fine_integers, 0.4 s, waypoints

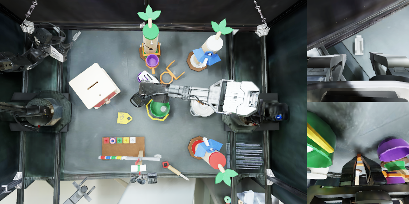R 140 -61 17, 22 -30 -93, 76 65 -3, 11. L 343 389 36, 67 -49 -55, -59 -81 0, 39. Camera 2 -3 852, 6 -3 -100, 0 -100 3
13951,-6057,1655,11696,25383,-2617,1139,34282,38898,3625,24139,-7878,12962,3949

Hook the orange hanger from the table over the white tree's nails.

13570,-6414,5806,11354,25560,-2281,0,34177,38905,3399,24163,-7816,12912,3984
